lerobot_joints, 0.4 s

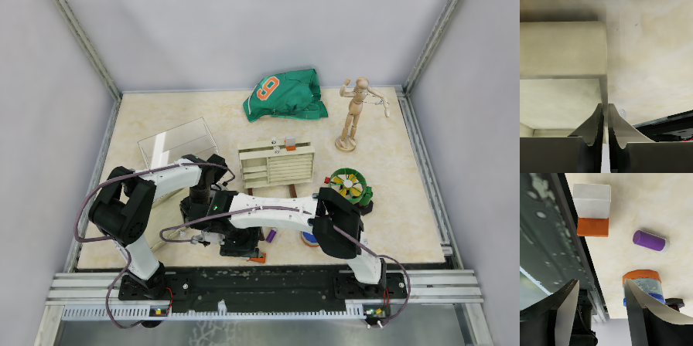R joints 76 118 97 -78 2 -9, 92 6 85, -2 -14 -99, 100 -9 -1, 44. L joints -31 100 57 -59 -5 21, 190 224 21, -14 18 -97, -79 -62 1, 4. Camera -165 -23 952, 50 2 -87, 0 -100 -3
{"right_j1.pos": 75.7, "right_j2.pos": 118.0, "right_j3.pos": 97.3, "right_j4.pos": -77.9, "right_j5.pos": 2.1, "right_j6.pos": -9.0, "right_grip.pos": 52, "left_j1.pos": -30.8, "left_j2.pos": 100.5, "left_j3.pos": 57.3, "left_j4.pos": -58.6, "left_j5.pos": -4.9, "left_j6.pos": 20.6, "left_grip.pos": 4}

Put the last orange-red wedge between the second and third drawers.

{"right_j1.pos": 77.7, "right_j2.pos": 127.3, "right_j3.pos": 110.1, "right_j4.pos": -82.6, "right_j5.pos": 3.3, "right_j6.pos": -5.8, "right_grip.pos": 52, "left_j1.pos": -30.8, "left_j2.pos": 100.5, "left_j3.pos": 57.3, "left_j4.pos": -58.6, "left_j5.pos": -4.9, "left_j6.pos": 20.6, "left_grip.pos": 0}
